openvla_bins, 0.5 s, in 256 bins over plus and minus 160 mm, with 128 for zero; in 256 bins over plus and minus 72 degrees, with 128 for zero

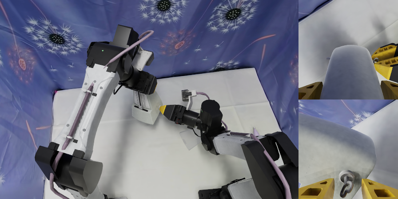R 58 37 740, -87 -30 39, 37 13 92, 26. L -25 -52 652, 33 18 93, 88 30 -37, 59. Camera 796, -1 -44 -90

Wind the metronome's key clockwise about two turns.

128 128 128 214 159 89 75 128 128 128 127 128 128 46
